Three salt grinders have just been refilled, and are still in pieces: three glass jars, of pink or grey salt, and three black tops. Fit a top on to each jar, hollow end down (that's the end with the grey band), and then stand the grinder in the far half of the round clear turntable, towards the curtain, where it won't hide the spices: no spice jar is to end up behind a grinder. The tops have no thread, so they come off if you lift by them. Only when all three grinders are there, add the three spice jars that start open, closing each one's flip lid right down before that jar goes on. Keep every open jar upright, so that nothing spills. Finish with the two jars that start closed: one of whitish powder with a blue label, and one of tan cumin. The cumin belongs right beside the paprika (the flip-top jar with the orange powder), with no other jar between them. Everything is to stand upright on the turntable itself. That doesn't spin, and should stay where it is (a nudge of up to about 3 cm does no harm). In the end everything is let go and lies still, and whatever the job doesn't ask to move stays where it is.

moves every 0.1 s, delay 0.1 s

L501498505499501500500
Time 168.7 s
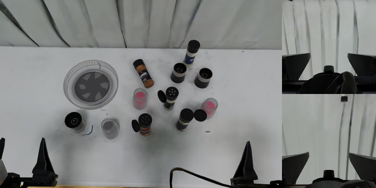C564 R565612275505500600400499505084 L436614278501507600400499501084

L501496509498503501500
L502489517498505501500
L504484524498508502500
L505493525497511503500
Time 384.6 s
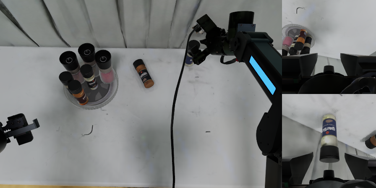C564 R547657370455571554423500436067 L423621286482583554406501467051

R496505504
R497504504
R498502501499500499460
R500501499499500500460
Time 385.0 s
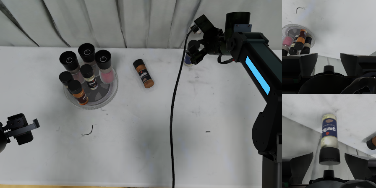C564 R545658372455571554423500436053 L423621286482583554406501467051

R500500499499500500467
R500500500499500500480
R500500499499500500481
R500500499500500500481
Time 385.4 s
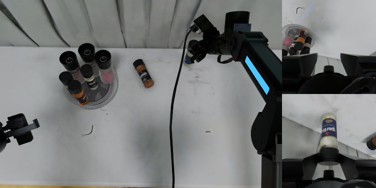C564 R545658372455572554423500436040 L423621286482583554406501467051

hold
hold
hold
hold
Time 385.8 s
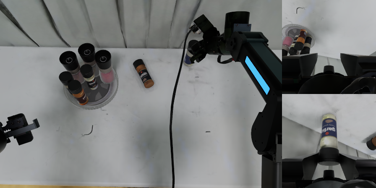C564 R545658372455571554423500436040 L423621286482583554406501467051

R500493500
R500486500
R492475492
R483465486
R475464483
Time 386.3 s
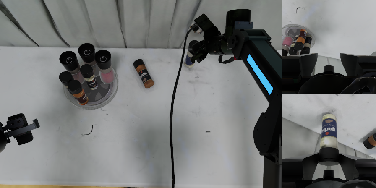C564 R544653367456573552423498437040 L423621286482583554406501467051

R473470483503499501490
R475477482
R486485489
R484482490503501500490
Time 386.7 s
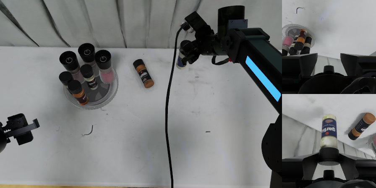C564 R534644360455573551424498435040 L423621286482583554406501467051

R481480486503501500490
R474476482
R481481491503500501490
R481486492
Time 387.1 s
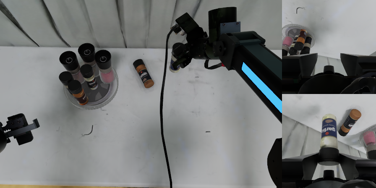C564 R525638353455573552424498435040 L423621286482583554406501467051

R478489488
R470485484
R464485486504499501490
R465489489504500501490
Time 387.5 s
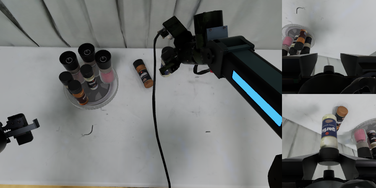C564 R515636346455573552424499435040 L423621286482583554406501467051

R466493490503501500490
R479493495
R478493497503501501490
R473496497503502501490
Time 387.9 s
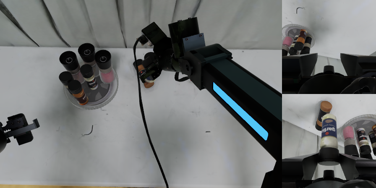C564 R505636342456573552424499435040 L423621286482583554406501467051

R464498494503501501490
R474497496
R477500500
R473503503502502501490
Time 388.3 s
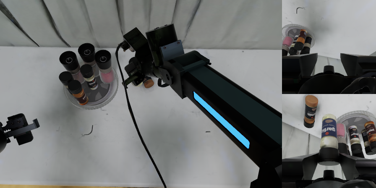C564 R494638339455573552424499435040 L423621286482583554406501467051

R464504502
R472499500
R477499503503501501490
R477500507503502501490
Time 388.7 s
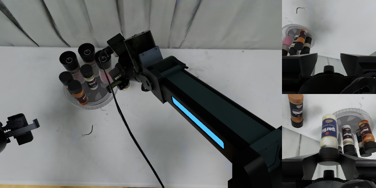C564 R483641338455573551424499435040 L423621286482583554406501467051

R475503506503501501490
R475502502
R481499503
R490496505503501501490
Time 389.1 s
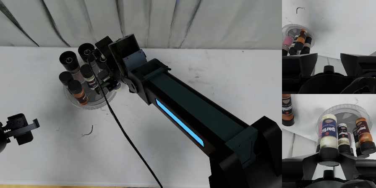C564 R475644337455573551424499435040 L423621286482583554406501467051

R492496505502501501490
R491496506502501501490
R490497504
R491498502
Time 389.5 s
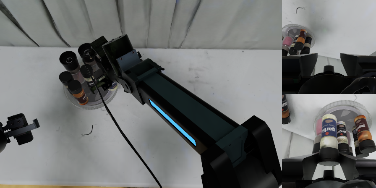C564 R472645338456573552424500436040 L423621286482583554406501467051

R492498503
R491497503
R491497503
R494496503
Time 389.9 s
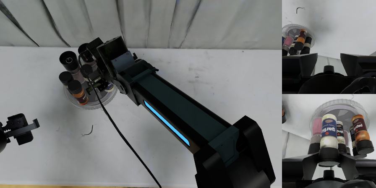C564 R469646338456573552424500435040 L423621286482583554406501467051

R497496503
R499495504
R499495504
R499495504
R499495504
R499495504
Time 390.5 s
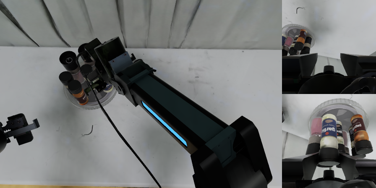C564 R469646338456573552424500435040 L423621286482583554406501467051

R499496503
R500498502
hold
hold
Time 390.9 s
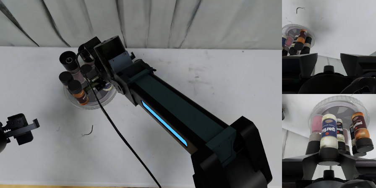C564 R469645339455572553424500436040 L423621286482583554406501467051

hold
R500503500
R500506500
R500508500
R500511499
R501511499
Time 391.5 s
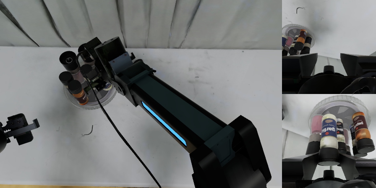C564 R468646339455572553424500436040 L423621286482583554406501467051

R501510499
R500510499
R500507499
R501507499
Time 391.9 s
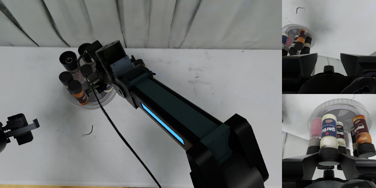C564 R469649339455572553424500436040 L423621286482583554406501467051

R500508499
R500510499
R500511499
R500510499
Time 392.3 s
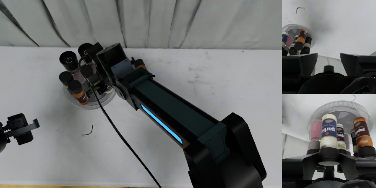C564 R468652339455572553424500436040 L423621286482583554406501467051

R501510499
R501510499
R501510499
R500509499
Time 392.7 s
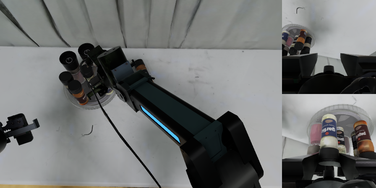C564 R469655339455572553424500436040 L423621286482583554406501467051

R500508499
R500506499
R501504499
R500503499500500500514
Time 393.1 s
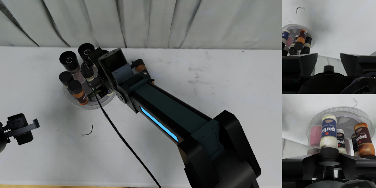C564 R468656339455572553424500436040 L423621286482583554406501467051

R501502498500500500512
R501502498500500500509
R501503498
R501502498
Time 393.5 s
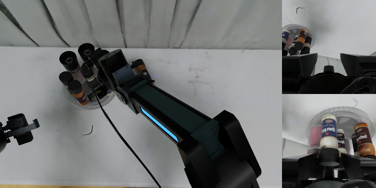C564 R468656339455571554424500436051 L423621286482583554406501467051

R501502498
R501502498
hold
hold
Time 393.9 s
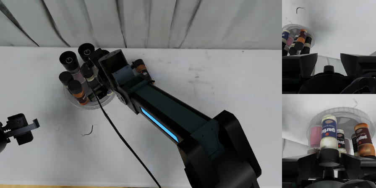C564 R469657339455571554423500436051 L423621286482583554406501467051

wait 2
R502496497
R504492495
R512485490499501500500
R518482486
R528487487498504498517
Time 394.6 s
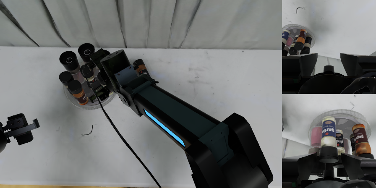C564 R473652335456572553423500436051 L423621286482583554406501467051

R534494489496505498517
R533500490496506497509
R533506494495506497500
R533510498495506497500
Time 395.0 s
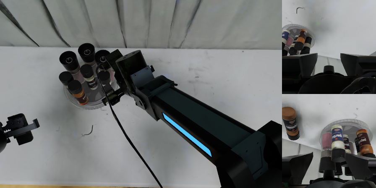C564 R485650331462576553419500442067 L423621286482583554406501467051

R532511500495506498500
R528515507496506498500
R525519514496506497500
R523521515495506497500
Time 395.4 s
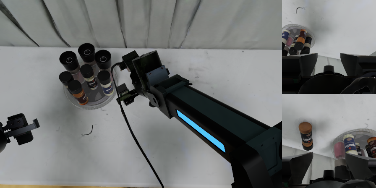C564 R496656333469580551414499449067 L423621286482583554406501467051

R519520518495505497500
R512516519496504498500
R509515518497504498500
R508513513497503498500
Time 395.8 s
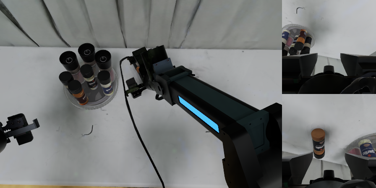C564 R502662340474583549411499455067 L423621286482583554406501467051

R506511511497503498500
R504507507
R504506505
R503506505499501500500
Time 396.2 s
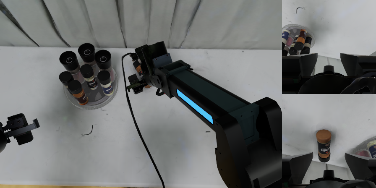C564 R504665343477585548410500457067 L423621286482583554406501467051

R504507506498502500500
R503507506
R503506506498501499500
R503506506
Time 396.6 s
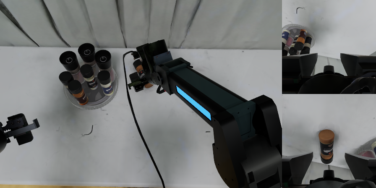C564 R505666346478585547409499459067 L423621286482583554406501467051

R503505503
R502504501
R501503500
R500502500
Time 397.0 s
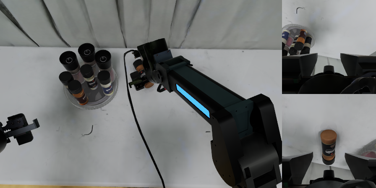C564 R505667347479586547409499459067 L423621286482583554406501467051

R500502500
R501502500
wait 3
R499510503
R498517505
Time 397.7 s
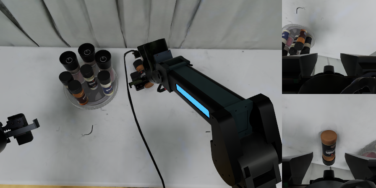C564 R505668347479586546409499459067 L423621286482583554406501467051

R498519504
R498509503
R497505505
R497505506
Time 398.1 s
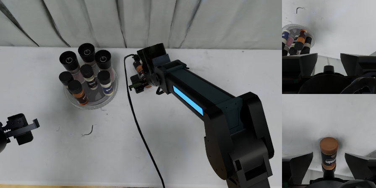C564 R505674348479586546409499459067 L423621286482583554406501467051

R498508504
R498508503
R498506503
R498506503
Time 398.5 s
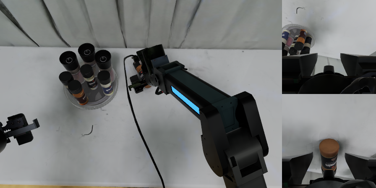C564 R505678349479586546409499459067 L423621286482583554406501467051

R498506503
R498504503
R498501502501501500460
R499500502501501500460
